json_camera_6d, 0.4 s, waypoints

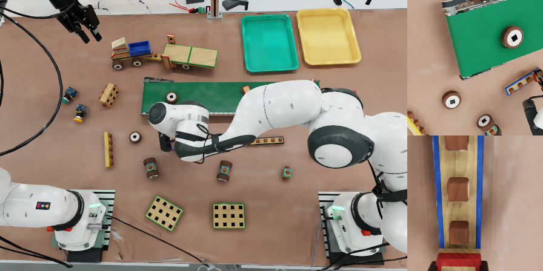R -32 21 1036, 29 25 92, -19 -93 31, 31. L -365 -317 790, 31 62 72, 90 5 -43, 53. Camera 1024, -4 -31 -95
{"right": {"position": [-0.032, 0.021, 1.036], "rotation": [-0.936, 0.270, 0.225, -0.193, -0.930, 0.313], "gripper": 0.031}, "left": {"position": [-0.365, -0.317, 0.790], "rotation": [0.305, -0.782, 0.544, 0.902, 0.054, -0.428], "gripper": 0.053}}

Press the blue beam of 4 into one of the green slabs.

{"right": {"position": [-0.035, 0.001, 0.978], "rotation": [-0.935, 0.275, 0.224, -0.197, -0.928, 0.316], "gripper": 0.000}, "left": {"position": [-0.256, -0.249, 0.820], "rotation": [0.704, -0.517, 0.487, 0.577, 0.018, -0.816], "gripper": 0.054}}
